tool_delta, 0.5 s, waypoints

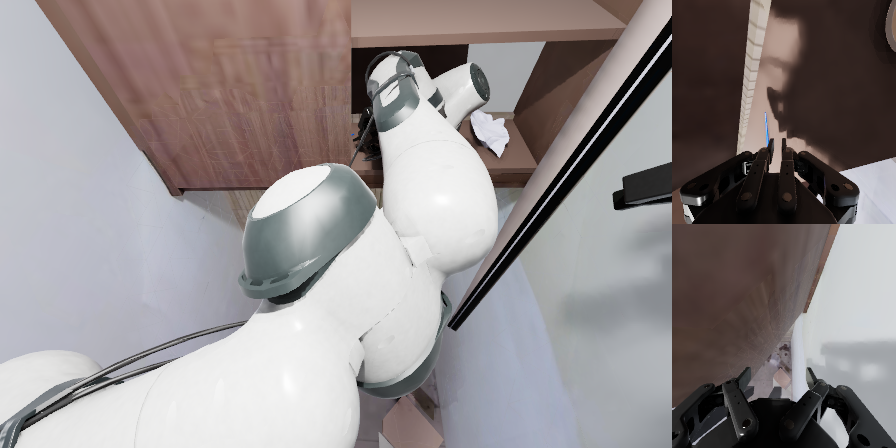R 352 276 226, 3 88 47, 100 -1 -6, 89. L 41 526 667, -55 70 45, 36 69 -63, 17. Camera 2045, -3 80 60, 100 4 0

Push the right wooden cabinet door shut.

R500500500500500500501 L502504495499501500499
